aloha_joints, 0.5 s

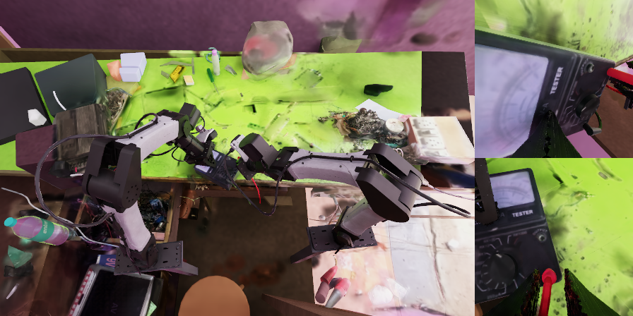R joints 50 92 49 -8 5 6, 271 -13 71, 48 41 -78, 66 -75 1, 24. L joints -25 109 74 -54 33 -8, 277 84 62, -21 -50 -84, -25 -81 54, 0. Camera -111 24 839, 46 -3 -89, -10 -99 -2
[-0.428, 1.894, 1.294, -0.935, 0.569, -0.133, 0.00, 0.873, 1.603, 0.860, -0.145, 0.089, 0.104, 0.26]

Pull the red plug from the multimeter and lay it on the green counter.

[-0.427, 1.928, 1.257, -0.916, 0.495, -0.147, 0.00, 0.879, 1.601, 0.863, -0.126, 0.100, 0.125, 0.25]
